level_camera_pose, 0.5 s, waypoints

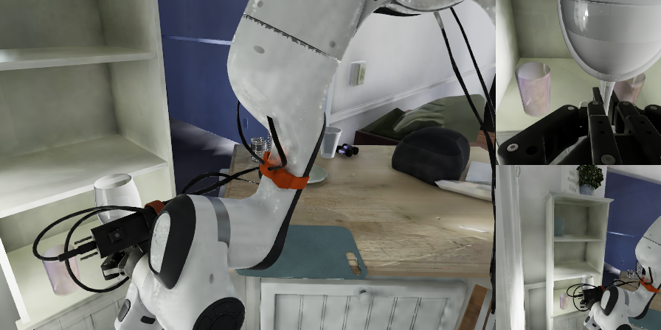R -235 401 528, -60 25 76, 78 -4 63, 10. Camera 496, 0 40 92, 100 0 0
R441600382440525576578496563010

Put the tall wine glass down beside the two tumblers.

R436615385438521576577499563000
